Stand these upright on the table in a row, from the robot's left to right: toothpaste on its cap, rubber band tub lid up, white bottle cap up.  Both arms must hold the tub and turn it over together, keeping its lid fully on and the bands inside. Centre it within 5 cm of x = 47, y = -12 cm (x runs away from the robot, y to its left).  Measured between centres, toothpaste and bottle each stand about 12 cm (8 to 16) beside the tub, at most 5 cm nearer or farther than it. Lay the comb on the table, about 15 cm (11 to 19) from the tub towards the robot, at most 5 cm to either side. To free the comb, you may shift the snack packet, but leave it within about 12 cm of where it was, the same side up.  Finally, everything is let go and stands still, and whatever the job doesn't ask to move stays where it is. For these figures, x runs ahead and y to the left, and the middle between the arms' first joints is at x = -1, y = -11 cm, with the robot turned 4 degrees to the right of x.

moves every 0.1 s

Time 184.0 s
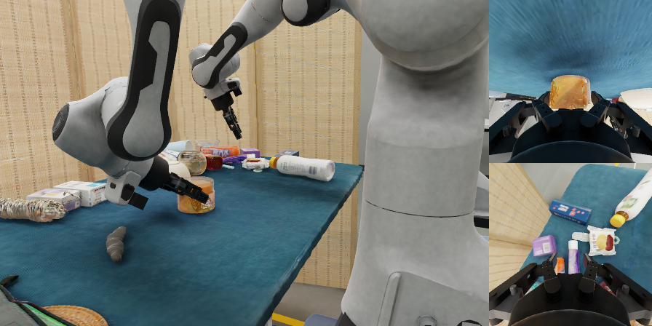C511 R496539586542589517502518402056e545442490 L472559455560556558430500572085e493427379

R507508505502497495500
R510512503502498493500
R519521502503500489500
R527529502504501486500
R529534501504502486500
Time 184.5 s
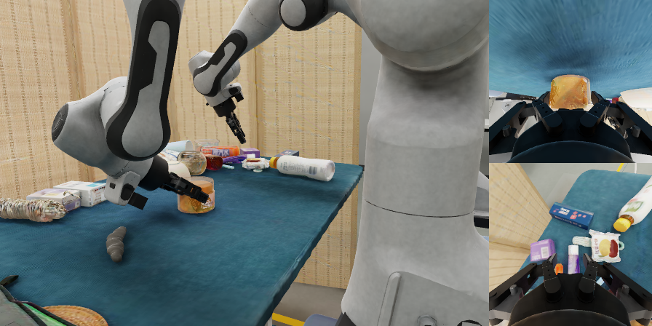C511 R501545586549585519505519402056e543445490 L472558455560556558430500572085e493427379

R526534501504503487500
R517525501504503490500
R510520503504502493500
R504516504503501495500
R501512505503501497500
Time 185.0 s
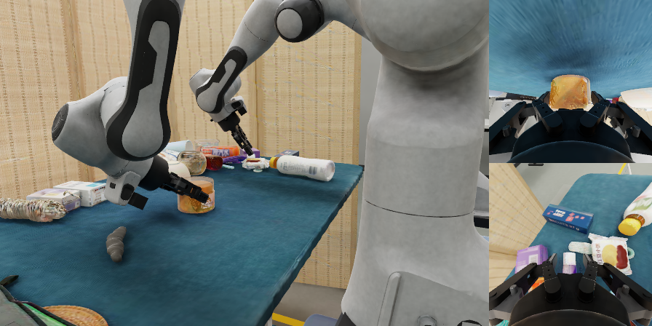C511 R507554586556581519504520402056e541451490 L472558455560556558430500572085e493427379

R499512506503501497500
R498512507503501498500
R498513507503501498500
R498513508503501499500
R498511508
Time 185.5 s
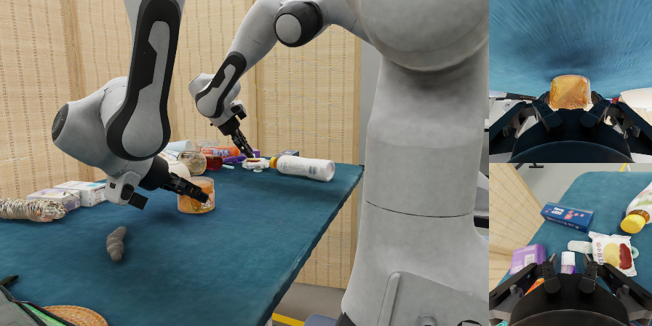C511 R507558586557580519504521402056e540453491 L472558455560556558430500572085e493427379

R498511508
R498512508
R498511508
R498509508
R498507508
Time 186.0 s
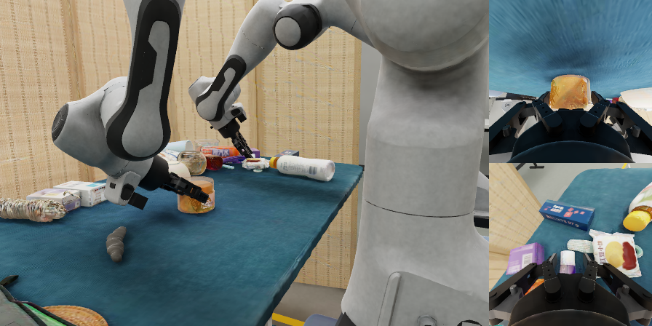C511 R508560586558579520505521402056e539454491 L472558455560556558430500572085e493427379

R497506507
R497505507
R498505506
R498504505
R498504504
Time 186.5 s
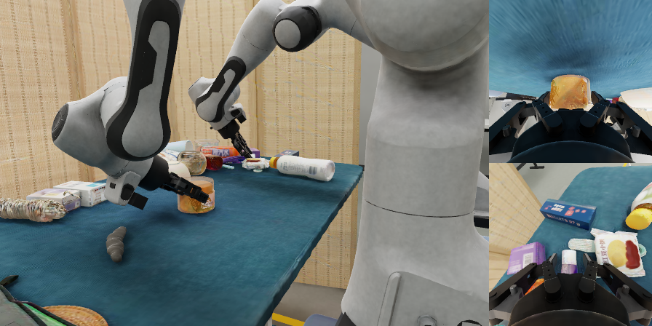C511 R507560587558579520504522403056e539456492 L472558455560556558430500572085e493427379

R498503503
R499503503
R499503503
R499503503
R499503503
R499503503
R499503503
R499503503
R500503502
hold
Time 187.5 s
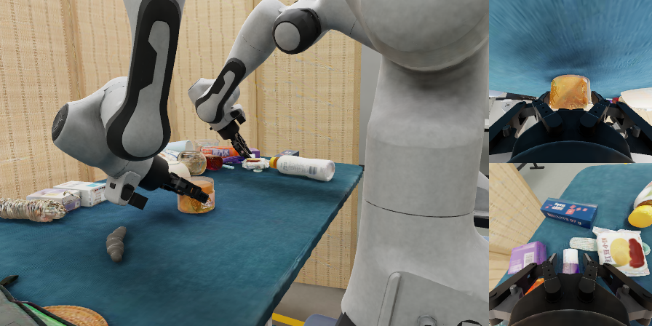C511 R507561588558579521504523403056e539457492 L472558454560556558430500572085e493427379

hold
hold
hold
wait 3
R500500499499500499462
R500500499499500499462
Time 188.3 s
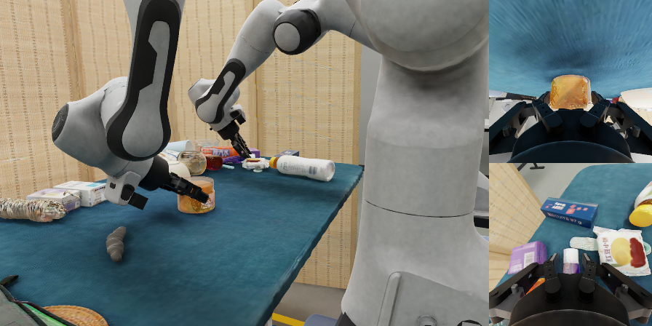C511 R507561588557579521504523403047e539457492 L472558454560556558430501572085e493427379

R500500498499500499466
R501499498499500499476
R501499498499500499485
R501499498499500499487
R501499498499500499487
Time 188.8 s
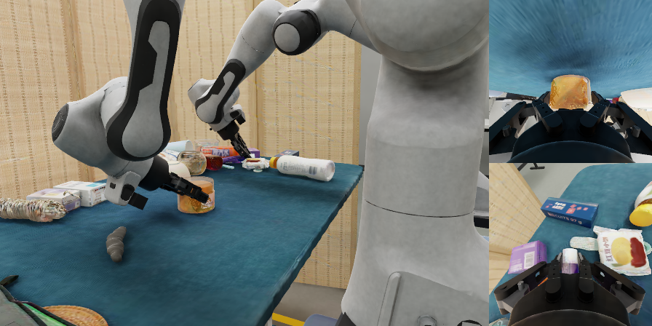C511 R507561588558579521504523403031e539457492 L472558454560556558430500572085e493427379

R501499498499500499487
R501499498
R501499498
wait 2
R502495499 L496500497
R504490499500500501490 L492500493
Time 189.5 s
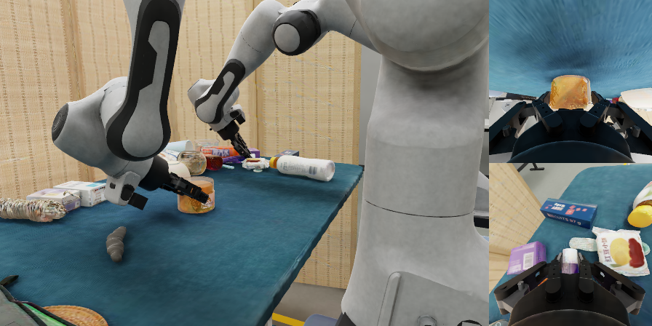C511 R507561588558579520504523403031e539457492 L472558454560556558430500572085e493427379

R510479496 L484499485
R516467494 L478499478
R519451486 L472497472
R521439479 L468495469
R514427463 L466484461
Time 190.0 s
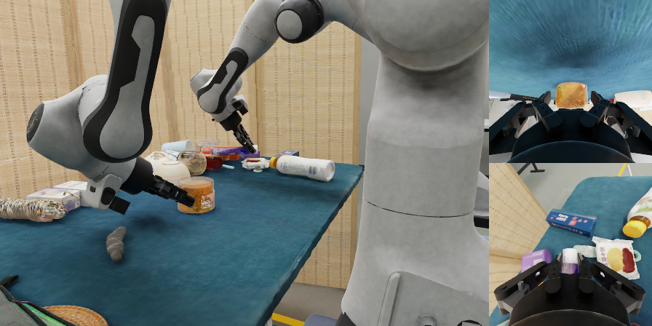C511 R509550588558579521503524403031e541449490 L464558445559556558430500571085e492427375

R507420449498498501490 L467473455
R498427429491494501490 L467458445
R491438415485489501490 L468445437
R486461404477483502490 L468437431
R483481399470478502490 L469433428
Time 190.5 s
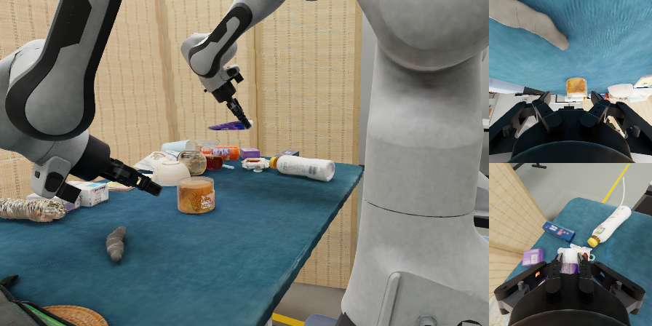C511 R503527564556581516513511401031e547430478 L451543424560555559430499572085e493422366

R481497397465474503490 L471435430
R480504397462473505490 L473439433
R479506399461472506490 L477449444
R478504400461472507490 L480457453497500499500
R477502401460472509490 L485470467497500499500
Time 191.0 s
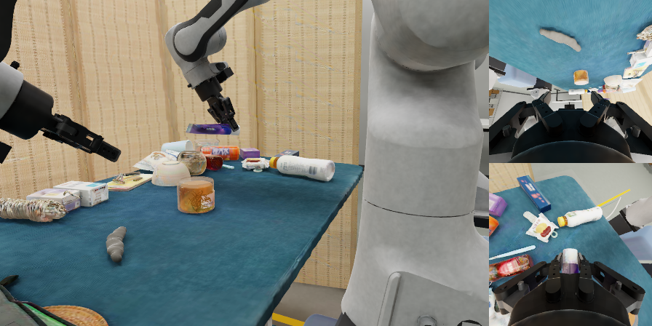C511 R491529528551586497545471416031e551424473 L442523401559555560430497571085e498415356

R476501402460471510490 L490479477497500499500
R476501404460471511490 L494489488496501498500
R475500405460471512490 L497494494496501498500
R474500405459471513490 L498497497497501498500
R472500406459471514490 L499498497497501498500
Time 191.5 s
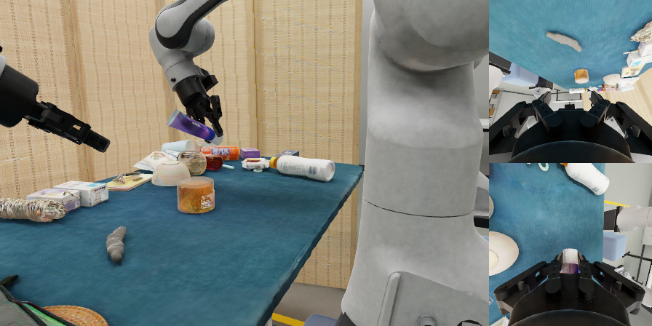C511 R480530496546585475572448454031e551423471 L440520397558555560430497571085e499414354

R470501408459471516490 L499498497497500498500
R468503409459471516490 L498498497497500498500
R467505409458472517490 L498498497497500498500
R465507409458473518490 L498498497497500499500
R464507409457474519490 L498498497497500499500
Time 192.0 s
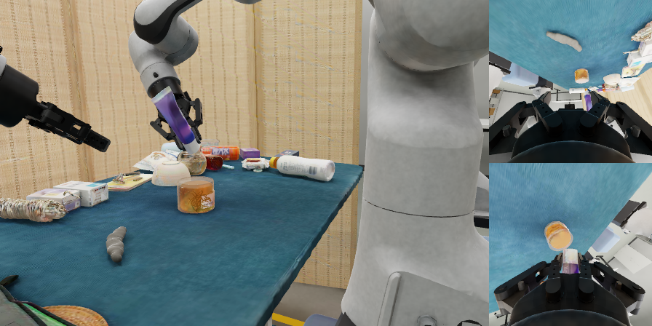C511 R468530457543574449589458515031e545430472 L440520397559555560430497571085e499414354

R464507410457474520490 L498498497497500499500
R466516416459477520490 L498498497497500499500
R467525422462480519490 L498498497497500499500
R475542444471486514490 L498498498497500499500
R482556462479491509490 L498498498
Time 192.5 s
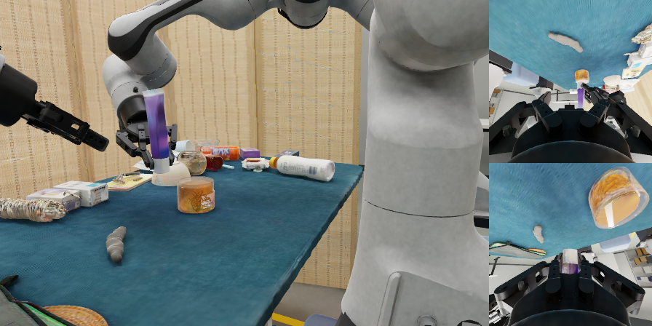C511 R458537430545558433586492551031e536446472 L440520397559556558430499571085e499414354

R488562480487496505490
R491563488492499503490
R491552490495500503490
R491541491497500503490
R492530491499500503490
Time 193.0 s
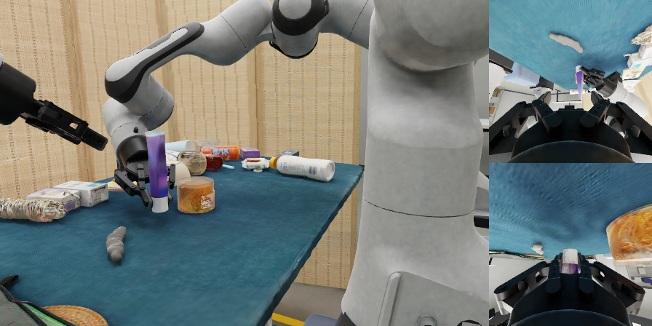C511 R457555428546552428585498553031e531462474 L440519396559556558430500571085e499414354

R492523490
R494519490501500503490
R495517490501500503490
R496515491501499503490
R497512491
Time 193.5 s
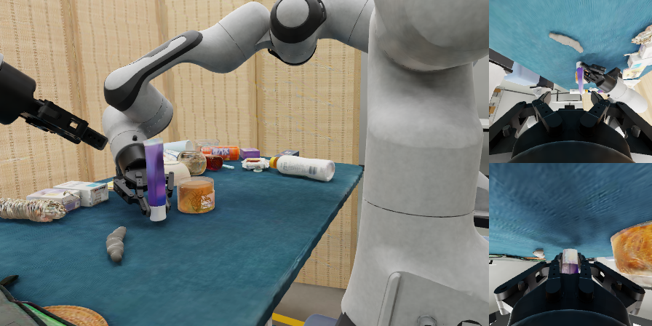C511 R456559428546552428585499553031e530466473 L440519396559556558430500571085e499414354

R497511492
R498510492
R498509492
R499509492
R499509492
R499509492
R499510492
R499510492
R500510492
R500509492
R500509492
R500509492
R500508494
R500506496
R500507497
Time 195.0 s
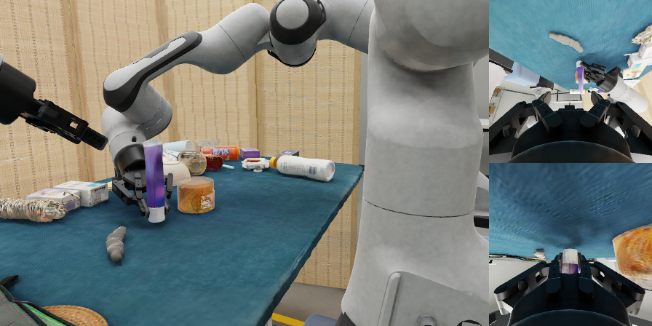C511 R455559427546552428585499553031e530466473 L440519396559556558430500571085e499414354

R500509498
R500509498
R499508498
R499508498
R499508498
R499508498
R499508498
R500507498
R500505498
R501502499
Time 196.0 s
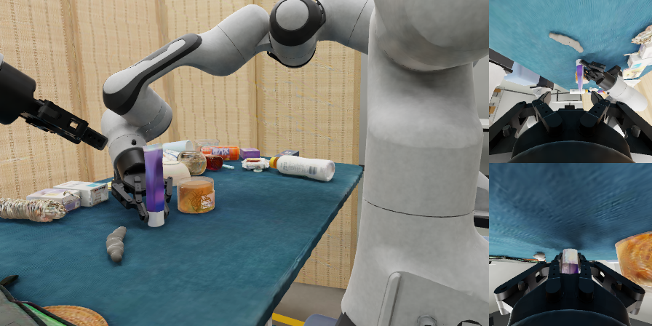C511 R455561427545553428585500553031e529467473 L440519396559556558430500571085e499414354

hold
hold
hold
R500500501501500500527
R500500500501500500527
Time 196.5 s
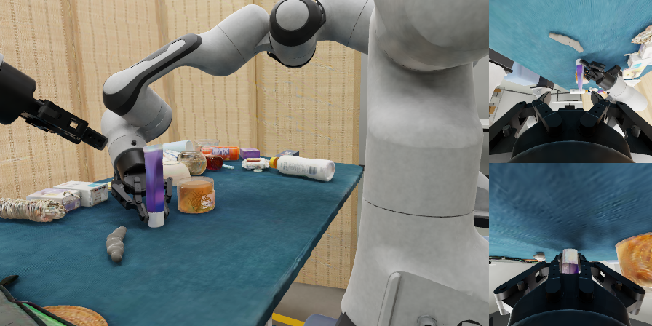C511 R455562427545553428585500553036e529467472 L440519396559556558430500571085e499414354

R498496503501500500527
R496492506501500500517
R491484515501500500508
R488476522
R487464534502501499500
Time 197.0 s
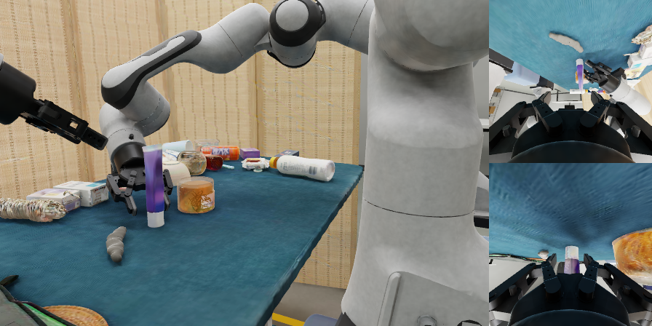C511 R452558430544555429584502553058e530466473 L440519396559556558430500571085e499414354

R486456542504503498500
R491446556510507499500
R497437565515511499500
R509435575519514500500
R521437580521515500500
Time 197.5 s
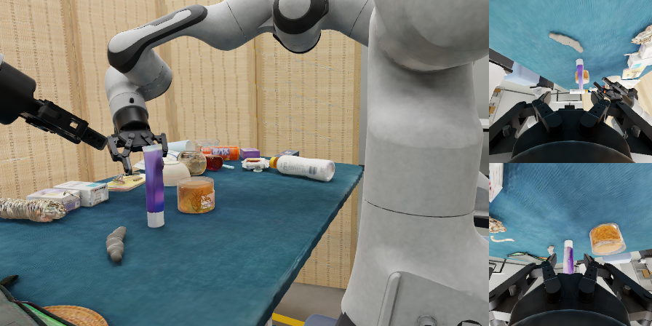C511 R445540452534566434589499545058e534456478 L440519396559556558430500571085e499414354

R536453583522516501500
R548469584522517501500
R559485582521517501500
R566496579520517501500
R570501577519516501500
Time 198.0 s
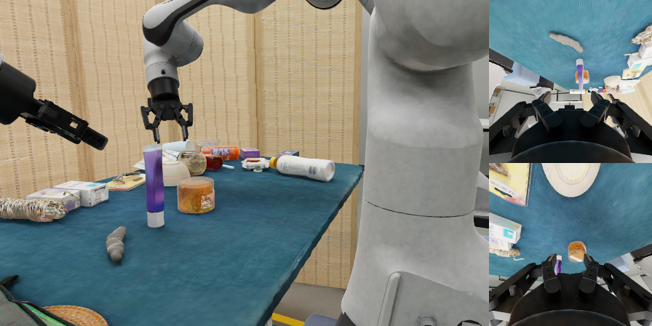C511 R455531487519584449596494526058e548432481 L440519396559556558430500571085e499414354

R570502576518515502500
R569501575517514502500
R567500575517513503500
R566499575516512503500
R564499574516512503500
